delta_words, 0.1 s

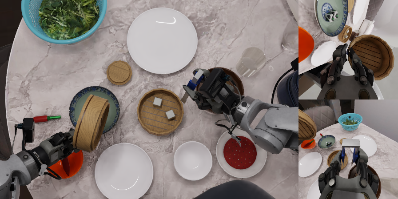R 109 942 264, -77 30 56, 59 3 80, 41. L -187 994 131, 69 49 54, 19 -84 51, 5. Camera 1153, 0 98 22, 100 0 0

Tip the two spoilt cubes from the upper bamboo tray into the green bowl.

R left 79 down 29 near 14 tipaway 2 ccw 16 tipright 1 close 2 L right 8 down 8 near 3 tipnear 7 ccw 3 tipright 10 close 5
